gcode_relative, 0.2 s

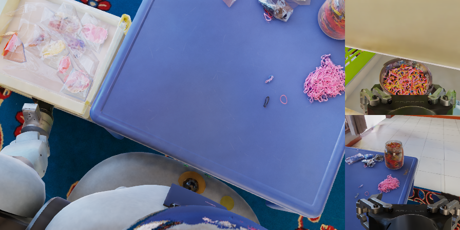R 303 -330 584, 79 21 -58, 26 -96 0, 104. L 274 510 94, 78 30 -54, 36 -93 0, 91. Camera 113 39 1391, 15 7 -99, 41 -91 0

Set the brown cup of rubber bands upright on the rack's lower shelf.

T2 G91 G1 X0.2 Y-0.3 Z-0.2 A0.0 B0.0 C0.0 S50.3
